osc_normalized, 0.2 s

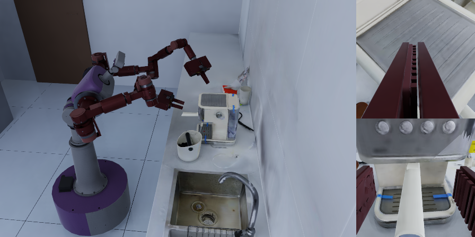R 684 -38 221, 93 -27 -25, -27 -96 1, 50. L 847 -10 368, 43 -64 -63, -84 -55 -1, 0. Base. Camera 495 -1736 1286, 8 82 -56, 100 -10 0

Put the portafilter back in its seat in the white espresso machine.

[-0.036, 0.029, 0.014, 0.001, -0.003, 0.013, -0.08, 0.000, 0.000, 0.000, 0.000, 0.000, 0.000, 1.00, 0.000, 0.000, 0.000]
